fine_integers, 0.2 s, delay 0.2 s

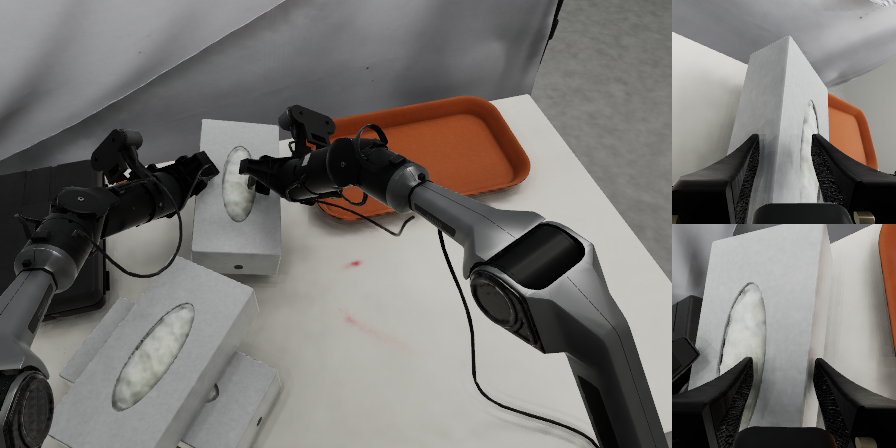R 574 -37 94, 57 45 -68, -5 -81 -58, 49. L 596 64 119, 62 -59 -52, -10 -72 69, 43. Camera 29 18 733, 56 -17 -81, -28 -96 0
57351,-3675,9367,-24373,3007,-7459,4934,59552,6376,11858,22350,1981,8305,4301

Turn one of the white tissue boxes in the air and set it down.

59100,-4897,5568,-24064,3071,-8545,4879,56838,4150,5372,22318,1552,6802,5720
